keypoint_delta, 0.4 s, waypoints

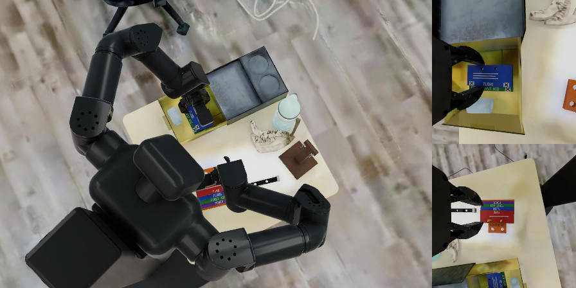R 38 1883 239, -1 100 -1, -25 1 97, 47. L -80 1961 545, 0 100 0, -90 0 -43, 64. Camera 1981, 0 98 20, 100 0 0

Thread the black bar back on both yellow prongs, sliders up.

R563496506500501519508500486 L500499502510500502487501493
